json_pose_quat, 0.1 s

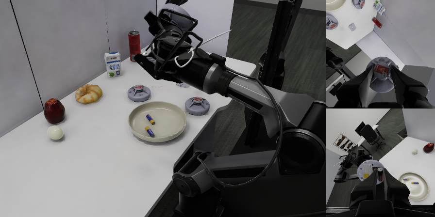R 227 47 431, 6 90 -42, 76 -31 -57, 13. L 187 119 395, 54 -83 -13, 65 31 70, 44. Camera -159 683 651, 43 -67 -60, -84 -54 -1
{"right": {"position": [0.227, 0.047, 0.431], "rotation": [0.476, -0.772, -0.342, -0.247], "gripper": 0.013}, "left": {"position": [0.187, 0.119, 0.395], "rotation": [0.655, 0.584, 0.475, -0.072], "gripper": 0.044}}

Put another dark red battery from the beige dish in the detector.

{"right": {"position": [0.226, 0.048, 0.432], "rotation": [0.482, -0.768, -0.342, -0.247], "gripper": 0.000}, "left": {"position": [0.186, 0.118, 0.395], "gripper": 0.020}}
